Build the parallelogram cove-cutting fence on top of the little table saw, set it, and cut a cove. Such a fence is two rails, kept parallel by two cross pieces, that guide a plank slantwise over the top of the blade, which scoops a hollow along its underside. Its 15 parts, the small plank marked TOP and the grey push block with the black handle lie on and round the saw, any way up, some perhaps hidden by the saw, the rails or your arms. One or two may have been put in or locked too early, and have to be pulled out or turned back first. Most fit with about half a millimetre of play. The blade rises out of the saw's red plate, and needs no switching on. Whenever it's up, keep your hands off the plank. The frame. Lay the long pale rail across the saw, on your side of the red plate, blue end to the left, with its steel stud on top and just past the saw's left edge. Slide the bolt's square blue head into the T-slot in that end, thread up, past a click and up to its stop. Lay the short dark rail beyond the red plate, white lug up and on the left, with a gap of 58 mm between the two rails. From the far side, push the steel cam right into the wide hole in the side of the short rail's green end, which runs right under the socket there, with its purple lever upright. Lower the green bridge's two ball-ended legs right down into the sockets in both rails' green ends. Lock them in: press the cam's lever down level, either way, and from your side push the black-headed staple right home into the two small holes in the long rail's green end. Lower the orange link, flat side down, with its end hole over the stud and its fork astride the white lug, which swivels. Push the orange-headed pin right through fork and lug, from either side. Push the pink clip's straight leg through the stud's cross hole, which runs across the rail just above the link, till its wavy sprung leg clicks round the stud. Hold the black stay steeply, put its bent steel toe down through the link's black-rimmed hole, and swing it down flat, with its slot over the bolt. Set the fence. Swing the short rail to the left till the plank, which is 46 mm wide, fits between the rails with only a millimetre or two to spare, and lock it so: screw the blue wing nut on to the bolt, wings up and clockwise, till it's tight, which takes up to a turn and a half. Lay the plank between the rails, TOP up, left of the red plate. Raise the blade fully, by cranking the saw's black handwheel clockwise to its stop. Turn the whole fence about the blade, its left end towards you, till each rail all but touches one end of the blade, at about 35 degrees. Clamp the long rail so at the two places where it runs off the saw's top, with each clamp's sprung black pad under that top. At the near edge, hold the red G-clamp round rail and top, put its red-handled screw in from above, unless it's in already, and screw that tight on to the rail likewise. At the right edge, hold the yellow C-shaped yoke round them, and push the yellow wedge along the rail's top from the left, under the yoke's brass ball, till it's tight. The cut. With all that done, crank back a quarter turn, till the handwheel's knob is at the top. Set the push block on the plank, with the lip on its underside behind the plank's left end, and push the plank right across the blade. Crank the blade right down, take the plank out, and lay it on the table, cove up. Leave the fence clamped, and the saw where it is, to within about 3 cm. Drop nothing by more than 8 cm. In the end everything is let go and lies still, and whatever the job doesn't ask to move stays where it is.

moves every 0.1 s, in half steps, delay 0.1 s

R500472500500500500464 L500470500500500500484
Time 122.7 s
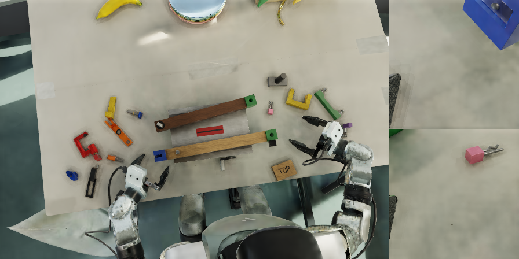C580 R581696288420535548555513582082e603670222 L476699263542547578591483461082e473669185

R498444500502498500464 L500442500500500500484
R482420498502492498478 L484414498498498502491
R464414496502486496500 L468406495495494506500
R445432488503480492500 L450418497489488507500
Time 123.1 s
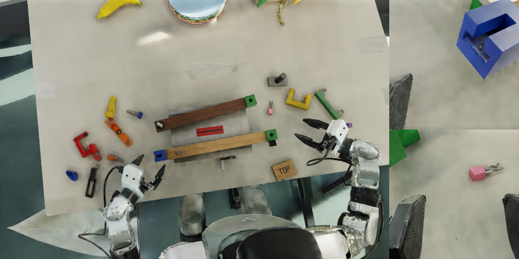C580 R579687288419537546553511584046e606667222 L474690262541548577591485462067e470665185

R435452483501476492500 L441430502487484509500
R435466483501476490500 L439444506485484508500
R434480481499474488500 L441464526483482510500
R430492480499472488500 L441480548481478512500
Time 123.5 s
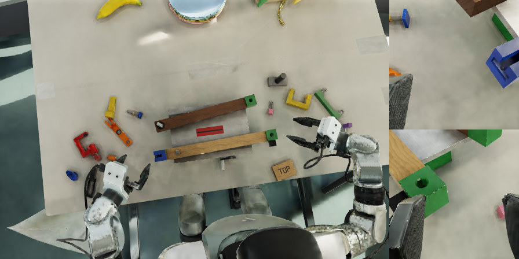C580 R568678286415541534540507591046e608664225 L465679263532558575594488469067e463657188

R435498483499474490500 L448492553481478512500
R440502481499476488500 L458516552479480510500
R440506481500476486500 L464532556481480508500
R439506483502476486500 L465538561481482510500
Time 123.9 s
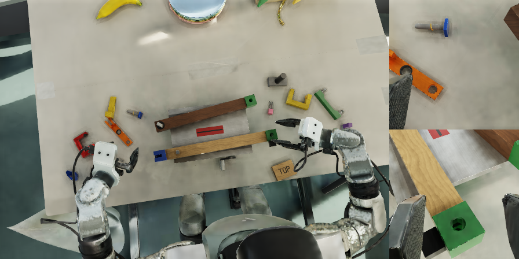C580 R556676283413546520524504597046e607662231 L457677274519567572598494480067e457653199

R439508483500476486500 L476552556481484508500
R439508483500476486500 L484562553485488506500
R439510483500476486500 L489568549487490507500
R439514483500476486500 L486566551489490509500
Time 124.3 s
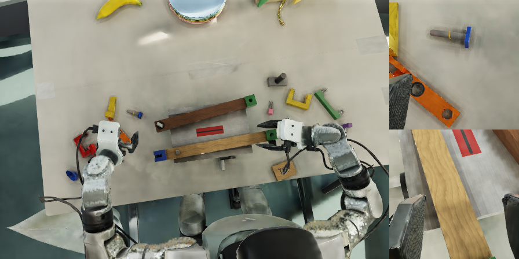C580 R545676280415552506508501600046e604661239 L455686284512573567599495487067e456654212

R441514484500476486500 L488560553491490509500
R447514486500478486500 L487554547493492509500
R463514490499484490500 L486540535495494508500
R468516495499488490500 L486516521497496506500
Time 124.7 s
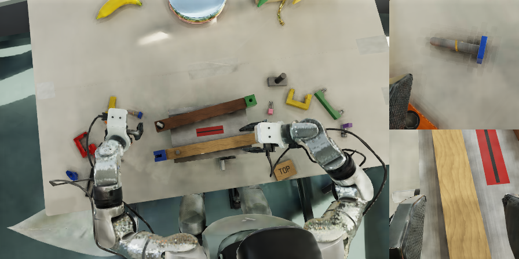C580 R534677277418558494493501600046e599661247 L456697293507577563600497491067e458658221

R470514497501490492500 L489500511
R472512499503490492500 L493490507
R478510500503492494500 L495488510
R482508502503494494500 L495486510
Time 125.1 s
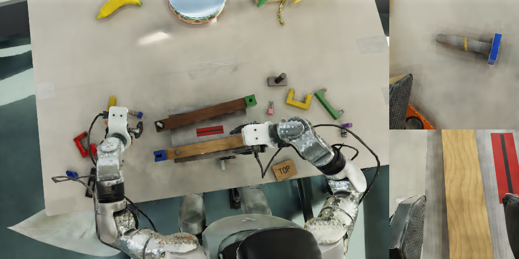C580 R529679275422561488486501599046e596661251 L454700293505579561600499493067e459659223

R484506502502494496500 L495486510
R484506502502496496500 L497490506
R484504502502496496500 L496492504
R484502502502494496500 L496494504
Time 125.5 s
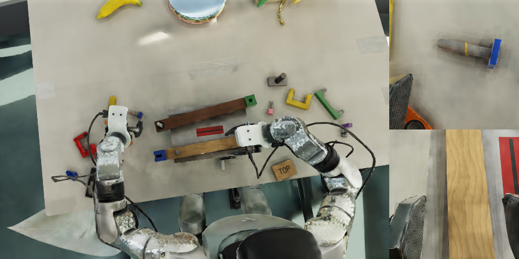C580 R526681275424563485481502598046e593661253 L454699294505578562600499493067e459659223

R489500505 L498494504
R493500505
R497498508
R497496508
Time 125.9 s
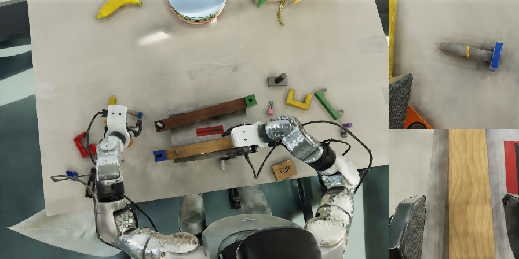C580 R525681274425564483479502598046e592660254 L454698294505578562600500493067e459658224

R497496508
R495494506
R498496504
R498498504
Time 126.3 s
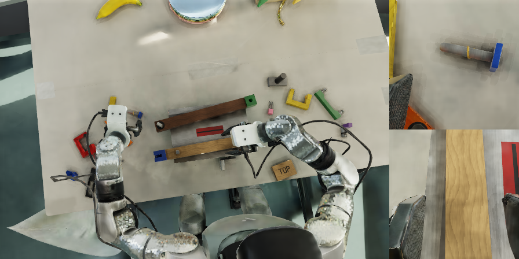C580 R524681275425564483479501598046e591660255 L454698295505578562600500493067e459658224

hold
hold
hold
hold
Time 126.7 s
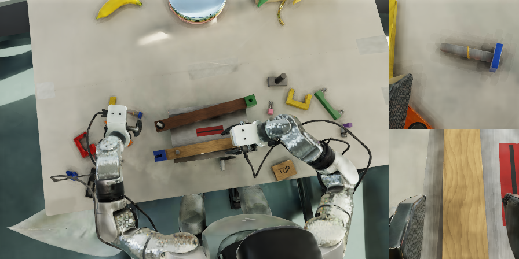C580 R524681275425564484479501598046e591661255 L454698295505578562600500493067e459658224

R492508499
R482518498
R478526496500502500500
R482526496
R488522497
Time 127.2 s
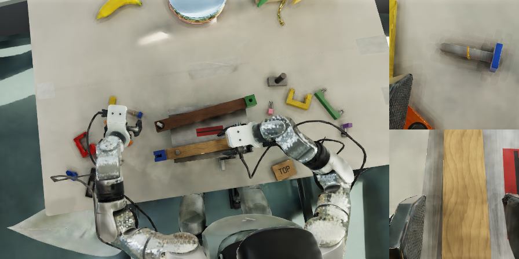C580 R521683274425564483479501598046e589662255 L454698295505578563600500493067e459658224

R490518497
R488516497
R488514497
R490514497
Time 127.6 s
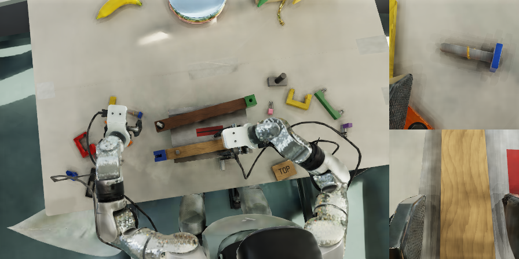C580 R519686274425564484480501598046e588663255 L454698295505578563600500493067e459658224

R490514497
R490512495
R494508495
R498506496
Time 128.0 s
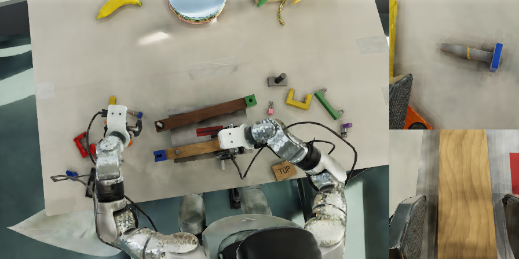C580 R517688274425564484480501598046e586664255 L454698295505578562600500493067e459658224

R500504496
R500504498
R500504498
R500504496
hold
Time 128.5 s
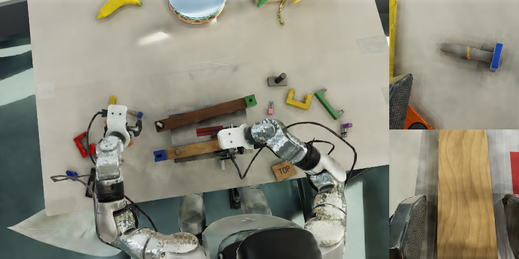C580 R517688274425564484480501598046e586664255 L454698295505578562600500493067e459658224

hold
hold
hold
R500500500500500500460
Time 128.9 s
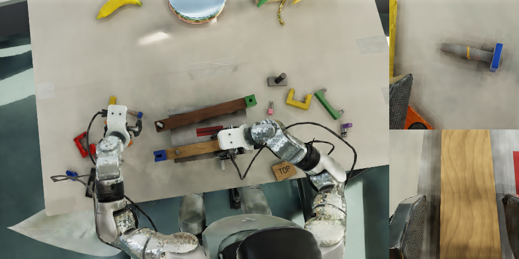C580 R517688274425564484480501598046e586665255 L454698295505578562600500493067e459658224

R500500500500500500460
R500500500500500500468
R500500500500500500471
R500500500500500500471
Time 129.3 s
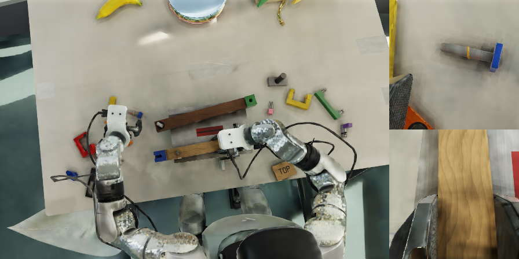C580 R517688274425564484480501598030e586665255 L454698295505578562600500493067e459658224

R500500500500500500471
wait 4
R488496499500504500490
R480492500
R478492500498506500490
R482490502
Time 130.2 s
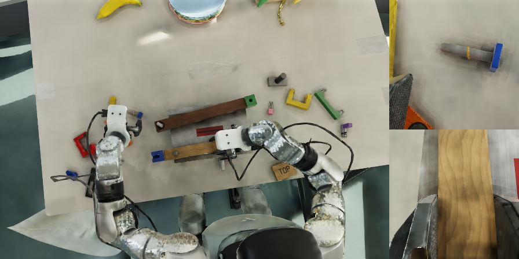C580 R515688273425564485482502598030e585665255 L454698295505578562600500493067e459658224

R482490500502504500490
R482488500
R482488500502502502490
R484490500502504502490
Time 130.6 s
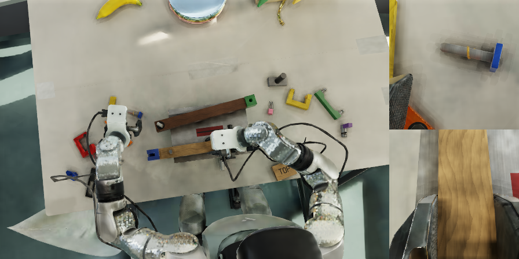C580 R512687273425565487484502599030e582665256 L454698295505578562600500493067e459658224

R488490501
R494490501
R496492502
R496490502
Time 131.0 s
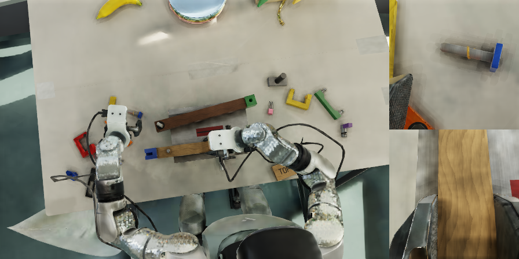C580 R511687273425565488486502599030e581666256 L454698295505578562600500493067e459658224

R496490502
R496490502
R496492502
R498496500
hold
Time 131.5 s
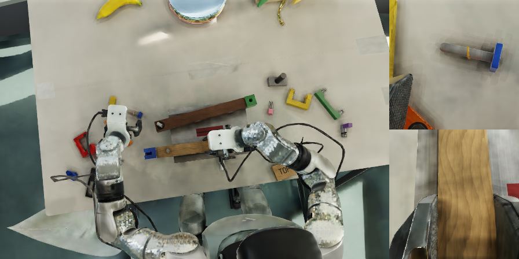C580 R511686273424564488486501599030e581665256 L454698295505578562600500493067e459658224

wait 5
R500506502
R500510504498500500490
R500512504
R502514502
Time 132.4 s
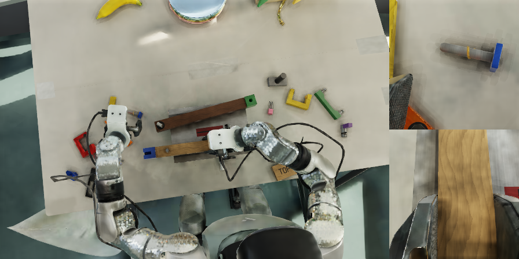C580 R510686274423563489486501599030e581666256 L454698295505578562600500493067e459658224

R502514500
R502514498
R502512500
R502508500
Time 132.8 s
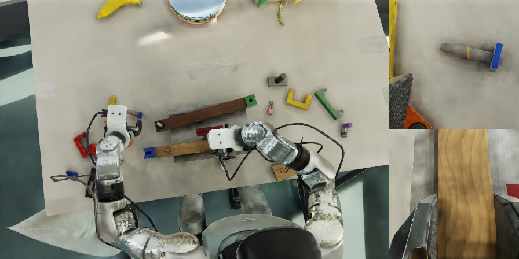C580 R510688274423563488486502599030e581666256 L454698295505578562600500493067e459658224

R502508502
R500506500
R502506500
R502506500
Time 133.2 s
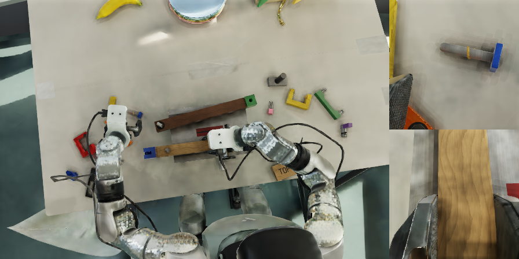C580 R510688274423563488486501599030e581666256 L454698295505578562600500493067e459658224

R502506500
R502504500
hold
hold
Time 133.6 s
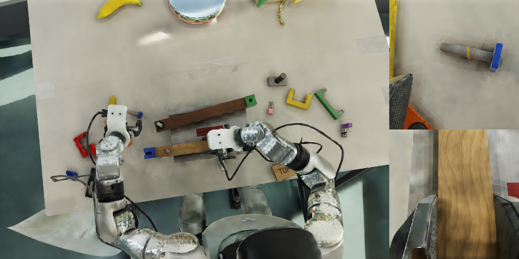C580 R510688274424563488486501599030e581666256 L454698295505578562600500493067e459658224

hold
L480500498496484498469
L462498496491470493469
L452498495489460489482
L454502493487458489500
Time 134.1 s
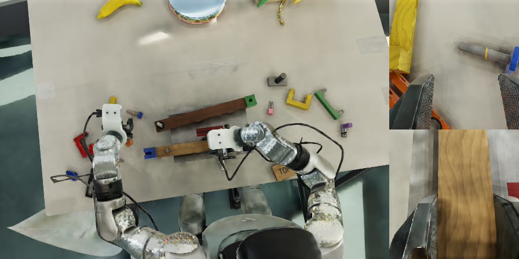C580 R510688274424563488486501599030e581666256 L449697295499579561600499504038e459658226

L463506492485458488500
L471506493485458488500
L483506494485458488500
L490506495485458488500
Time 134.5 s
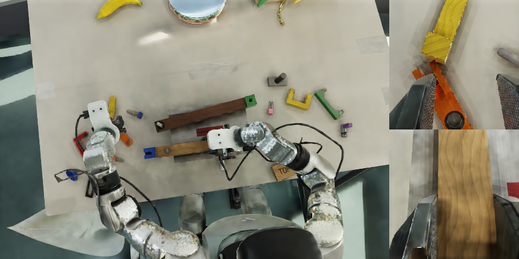C580 R510688274424563488486501599030e581666256 L443697294488584553595494530037e461657231

L502506496485460488500
L506504497485460488500
L510504499487460489500
L510502499487460491500
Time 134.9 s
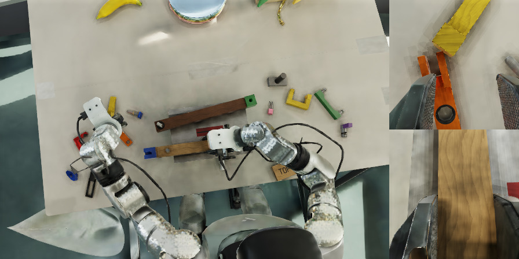C580 R510688274424563488486501599030e581666256 L442697295481589542584492554037e466658238

L510500501487460491500
L512498501487460491500e521490528
L516500502485460492500e522492524
L525498507487460491500
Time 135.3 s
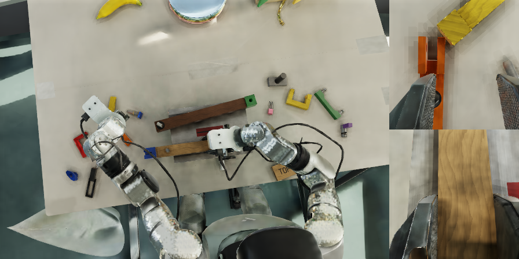C580 R510688274424563488486501599030e581666256 L444697294477593529566493574037e472657245

L537496514489460491500
L539496512489458493500
L545494513488462495500
L545492513490466495500
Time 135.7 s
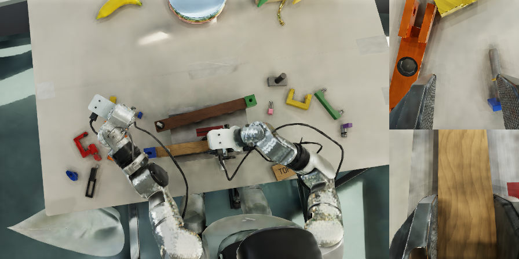C580 R510688274424563488486501599030e581666256 L450697296478596516545495589037e477657249

L537492510492472499500
L531492509494480501500
L525490509496484504500
L521488510496488504500
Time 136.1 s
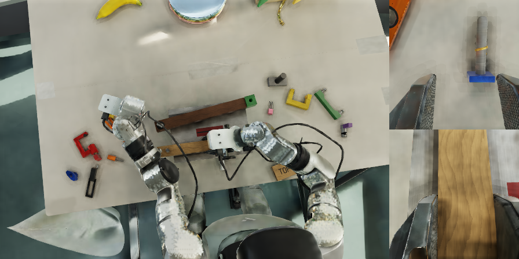C580 R510688274424563488486501599030e581666256 L457698297481598508529498596037e483657252

L519488512498490504500
L517490510498494504500
L519492510498494504500e527488515
L519490510498494504500e527484515
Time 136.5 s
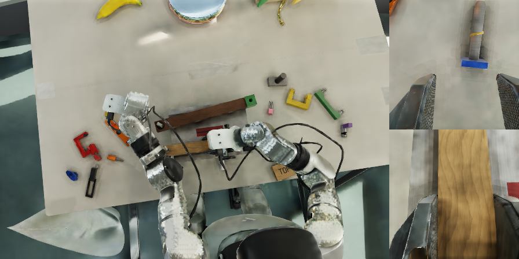C580 R510688274424563488486501599030e581666256 L460697298482598504521500598037e486656254

L513492507497496506500
L502492504497498508500
L501490508499502506500
L501488508501504506500
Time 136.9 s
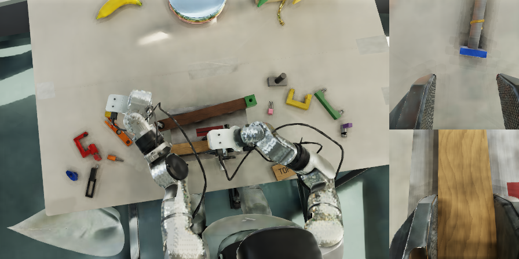C580 R510688274424563488486501599030e581666256 L462697298482598501517502598037e488655255

L499488508501504508500
L499488508501504508500
L501492506501504506500
L502494504
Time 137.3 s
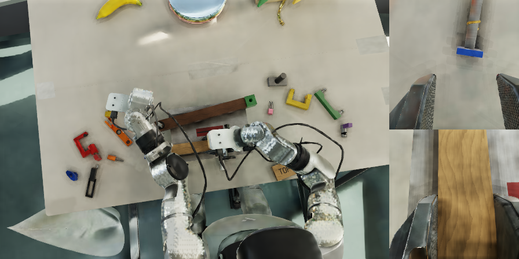C580 R510688274424563488486501599030e581666256 L462697298481598502518502598037e488655255

L500496504
hold
hold
hold
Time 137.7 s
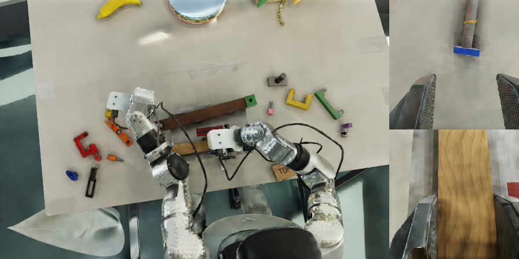C580 R510688274424563488486501599030e581666256 L463696299480598502519502598037e489655255

hold
L498512500500506500500
L496526500500514498500
L494534499498518498500
L494536497496516498500
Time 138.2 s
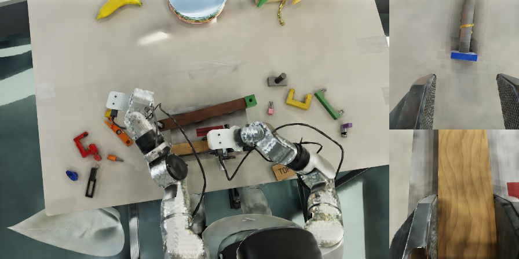C580 R510688274424563488486501599030e581666256 L462698299480598504523501597037e488655255

L498530496496512500500
L501526494496508500500
L498524496
L498522496
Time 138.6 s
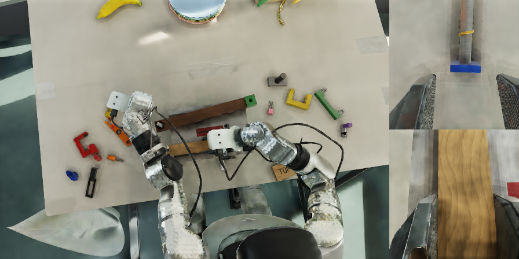C580 R510688274424563488486501599030e581666256 L461702299481598505530501596037e485654254

L496522496
L496520498
L496518498
L498510498
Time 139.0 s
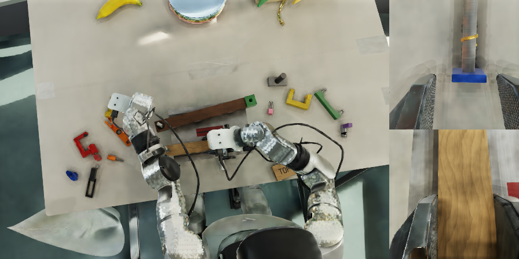C580 R510688274424563488486501599030e581666256 L461705299481598504530502595037e484654254

L500504500
hold
hold
hold
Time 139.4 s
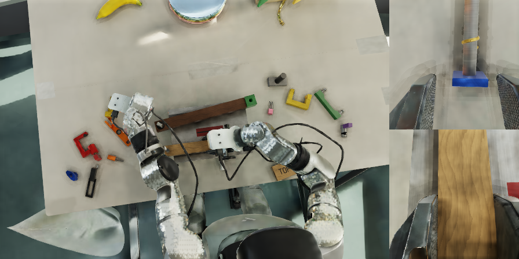C580 R510688274424563488486501599030e581666256 L460706299481598504530502595037e483653254

L500502498500500498463
L500502498500500498463
L500502500500500498477
L500502498500500500481
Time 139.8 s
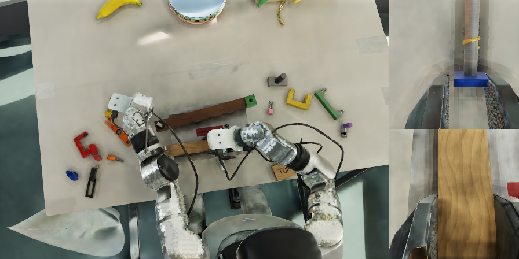C580 R510688274424563488486501599030e581666256 L460706299481598504530502595020e483653254

L502502498500500500481
L502500500500500500481
hold
hold
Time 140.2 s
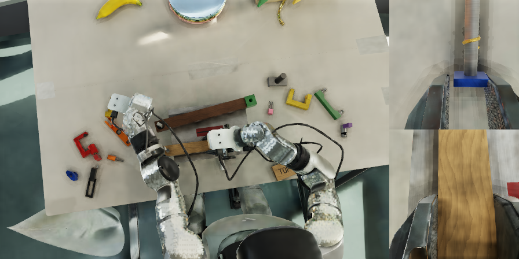C580 R510688274424563488486501599030e581666256 L460706299481598504530502595020e483654254

hold
hold
L498474486500494500490
L493448471500486500490
L483440454504472500490
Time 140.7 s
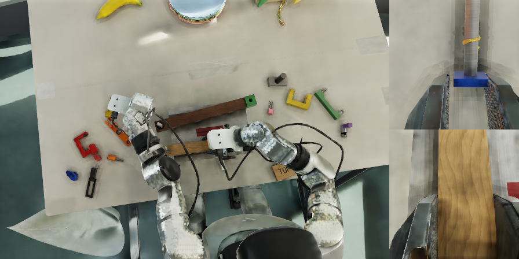C580 R510688274424563488486501599030e581666256 L461704297481598502528504596020e485655254

L470444438504462500490
L472466441500468502490
L470474428496464502490
L474476425496462502490
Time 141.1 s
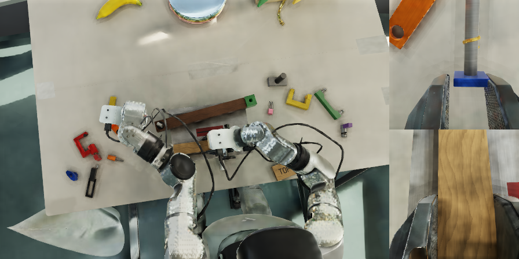C580 R510688274424563488486501599030e581666256 L458696290482598502510500599020e494656255

L484478446498472502490
L484484446496470504490
L487484448498466504490
L490480445498458504490
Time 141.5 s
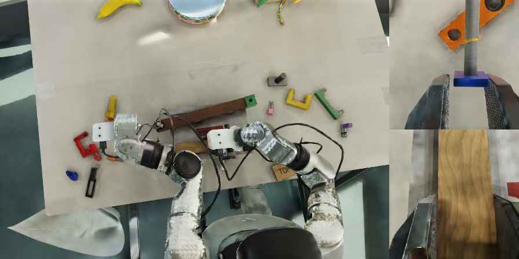C580 R510688274424563488486501599030e581666256 L456693279482598497490501600020e498654257

L488484444500454504490
L490486447500454504490
L491488449500454504490e513480505
L493490453500454502490e513476507
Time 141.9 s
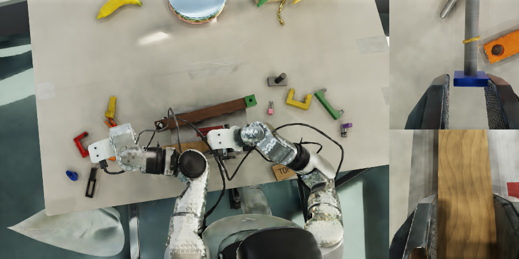C580 R510688274424563488486501599030e581666256 L454691270483598491463502593020e502652258

L493494453498454502490
L493498453498454504490
L492494459498456504490
L494494461500456504490e508480505
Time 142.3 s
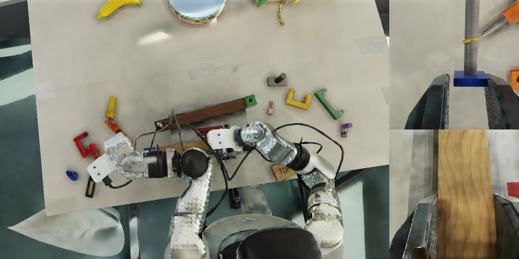C580 R510688274424563488486501599030e581666256 L454691261487598486438503579020e504649258

L494494463500454504490e505474507
L498502464498454504490
L498510466498454504490
L501516476497454506490
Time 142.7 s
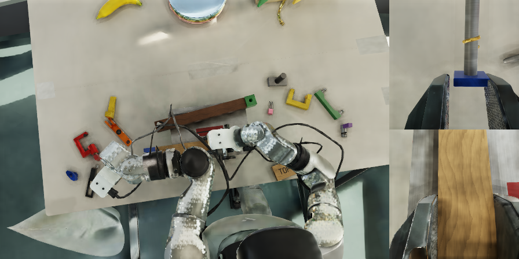C580 R510688274424563488486501599030e581666256 L454691254491598482419504558020e505646259

L504522482499454506490e508486503
L507528493499458506490e506482503
L509528493498464502490
L505526494496470504490
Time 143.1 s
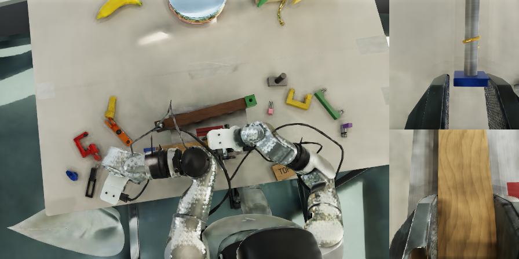C580 R510688274424563488486501599030e581666256 L457696251496598480406503534020e506645259

L500512500500484504490
L498510504502488504490
L498510504500488504490e496486504
L498512504500486504490e494486503
